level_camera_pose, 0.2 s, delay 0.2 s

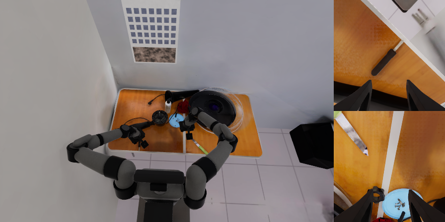R 139 1172 539, 0 100 -1, -99 0 -11, 44. L -204 1182 465, -1 100 -2, -75 -2 -66, 44. Camera 1300, 0 86 51, 100 0 0
R535793385500600499401500489044 L449795366499600498425498434044

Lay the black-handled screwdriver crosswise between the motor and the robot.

R537792385501600500401501489045 L448800368499600498416498445045
